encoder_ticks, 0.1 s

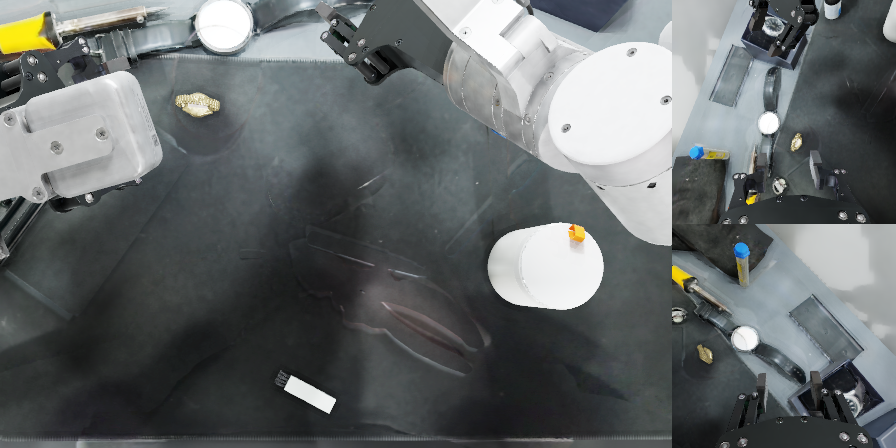R joints 47 39 -50 -112 61 68 -11, 483 -48 167, 53 41 -74, 74 -65 17, 41. L joints -29 56 29 -124 -20 52 -48, 402 107 192, 39 -56 -73, -91 -32 -25, 41. Camera 297 18 726, 6 -8 -100, -3 -100 8
2582,2496,1476,771,2747,2819,1922,41,1716,2691,2381,639,1820,2643,1506,41

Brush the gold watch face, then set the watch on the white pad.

2628,2480,1427,795,2746,2824,1945,40,1674,2694,2434,625,1845,2645,1468,40
